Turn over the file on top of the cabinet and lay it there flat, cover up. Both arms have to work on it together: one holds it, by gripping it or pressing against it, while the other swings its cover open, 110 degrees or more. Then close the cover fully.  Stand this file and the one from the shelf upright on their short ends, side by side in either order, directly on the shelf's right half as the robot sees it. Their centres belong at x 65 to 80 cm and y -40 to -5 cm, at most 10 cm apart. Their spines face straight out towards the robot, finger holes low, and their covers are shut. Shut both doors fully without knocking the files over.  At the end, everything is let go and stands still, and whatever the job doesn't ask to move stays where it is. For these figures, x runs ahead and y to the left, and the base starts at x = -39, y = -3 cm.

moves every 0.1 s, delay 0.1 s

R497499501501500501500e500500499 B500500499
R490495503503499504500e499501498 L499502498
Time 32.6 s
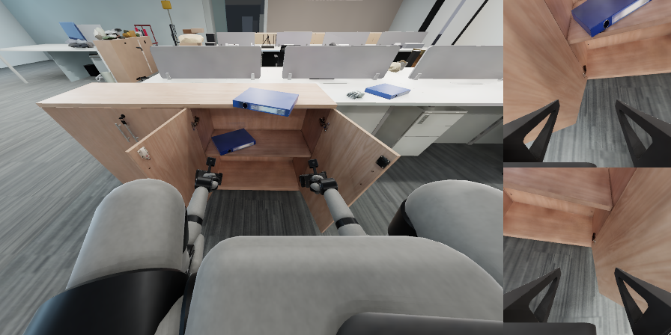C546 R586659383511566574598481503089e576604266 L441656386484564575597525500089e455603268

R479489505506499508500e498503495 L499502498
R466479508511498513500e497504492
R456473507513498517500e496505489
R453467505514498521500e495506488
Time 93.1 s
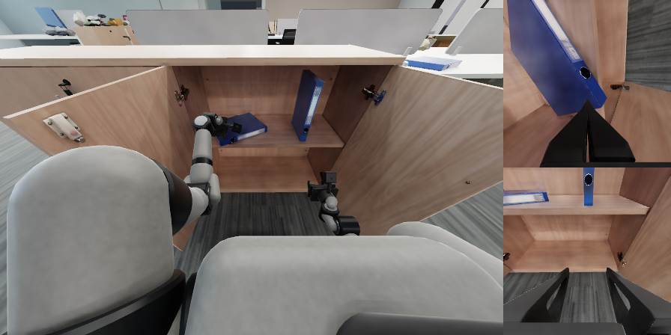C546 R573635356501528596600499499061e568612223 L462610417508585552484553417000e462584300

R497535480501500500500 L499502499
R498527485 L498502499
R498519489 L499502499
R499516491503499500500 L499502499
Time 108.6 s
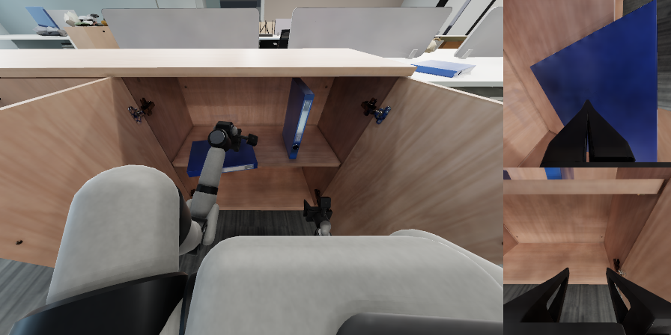C546 R573653342500525597600500500061e569608216 L481609387506592539485540410000e461597282

B482491501
B482491500
B483491500
B483491501
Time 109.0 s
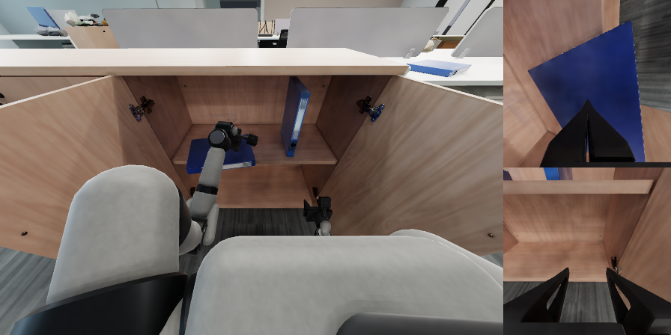C545 R572656344501525597600500499061e567610218 L481611390507592539484540410000e460599285

B483491501
B483491500
B483491500
B483491500
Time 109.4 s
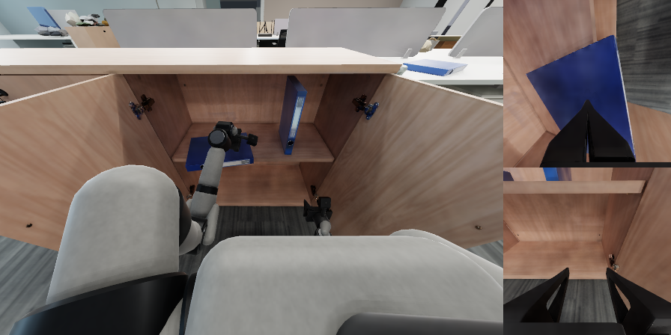C546 R574653336501525597600500499061e569607210 L482609382507592539484540410000e462596277

B483491501
B483490501
B483490500
B483490500
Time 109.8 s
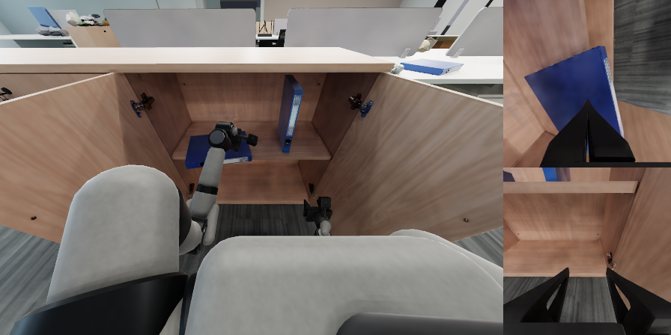C545 R579651343499525597600500501061e575605217 L486607387506592539485540410000e467594282

B483491500
B483491501
B483491500
B483491500
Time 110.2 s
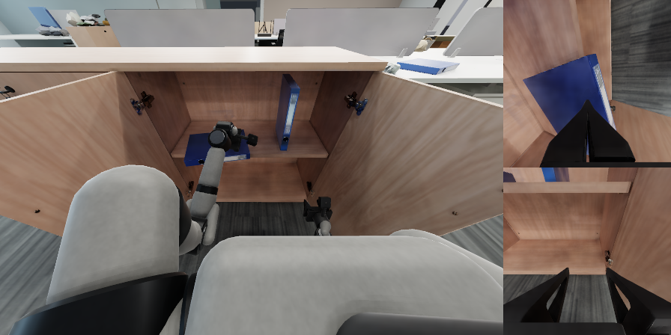C546 R575659341500525597600500500061e570613215 L482615386506592539485540410000e463602281

B482491501
B482491500
B482491501
B483491501
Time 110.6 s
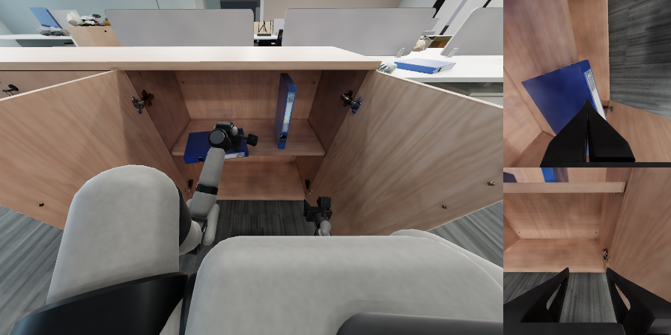C546 R576653342500525597600500500061e571607216 L483609387506592539485540410000e464596282

B483490500
B483490500
B483490501
B483491501
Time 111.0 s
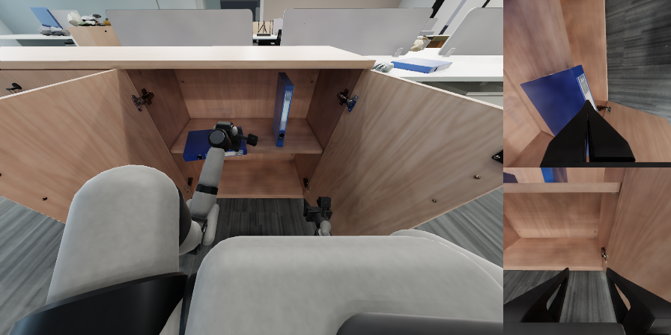C546 R570652343500525597600500500061e565607216 L477608387506592539485540410000e458596282

B483491500
B483491500
B483491500
B483491500
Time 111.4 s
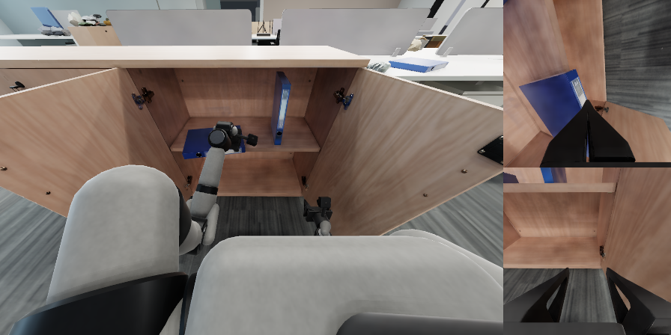C546 R574654339500525597600500500061e569608213 L482609384507592539484540410000e462597279

B483491501
B483491501
B483491501
B483491500
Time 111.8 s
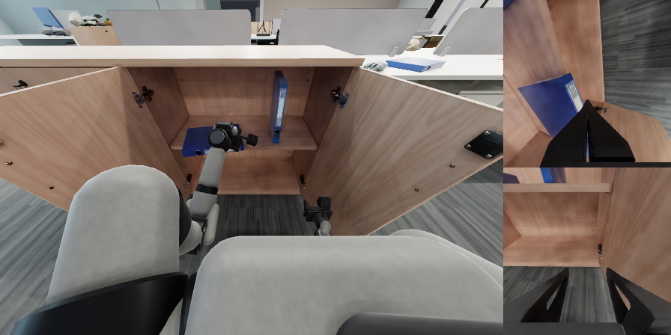C546 R571654341500525597600500500061e565608215 L479610386507592539484540410000e458597281

B487493500
B492495500
B496497500
hold
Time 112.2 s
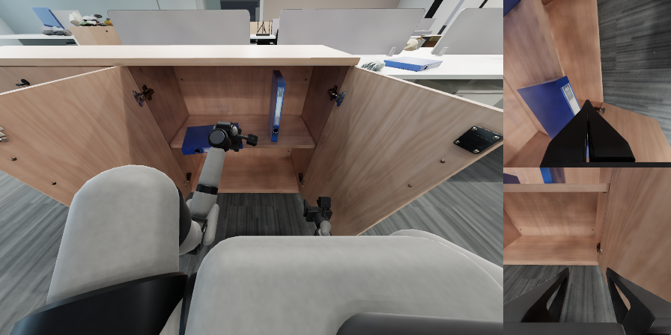C546 R574652343500526597600500500061e569606217 L481608388506592539485540410000e461596282

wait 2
L498502501504498500514
L495503502508497500508
L491507502513495501513
L487512502515493501505e491513477
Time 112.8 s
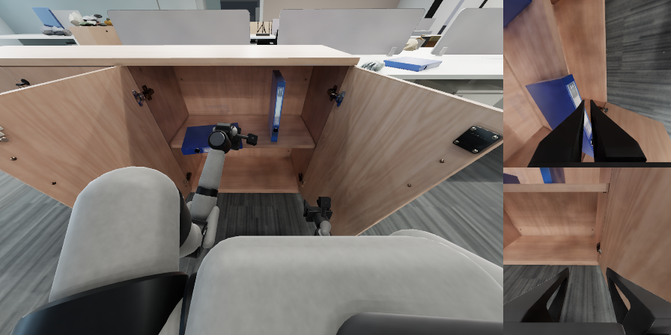C546 R572654342500526597600500500061e568608216 L479608389505586550487551415010e460599279

L486512501516493501514e491513475
L484510501517493502511
L485510502517493501516
L487511501517493500511
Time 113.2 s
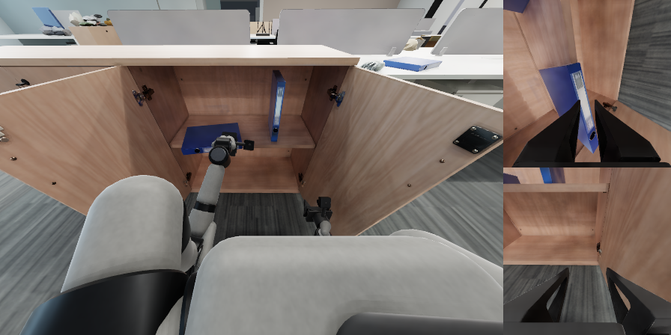C546 R572654342500526597600500500061e568608216 L474611391498571571494570429027e459604270

L486511501517493501515
L487509501517493501510
L488510502517493500516
L487511502517493500511
